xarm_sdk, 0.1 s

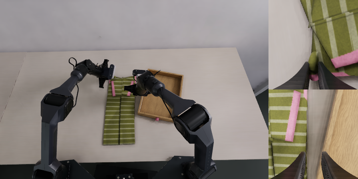R 382 -68 75, 20 11 -97, -6 -99 -13, 24. L 526 95 23, 27 -45 -85, -90 20 -39, 12. Camera -13 -45 887, 46 0 -89, -2 -100 -1
right.set_servo_cartesian([381.9, -68.2, 75.4, -172.7, -10.8, -4.9])
right.set_gripper_position(203)
left.set_servo_cartesian([525.9, 95.0, 22.6, -155.7, -20.4, -111.5])
left.set_gripper_position(101)

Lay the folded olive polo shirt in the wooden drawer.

right.set_servo_cartesian([404.0, -61.9, 76.6, -173.1, -13.7, 7.2])
right.set_gripper_position(194)
left.set_gripper_position(0)
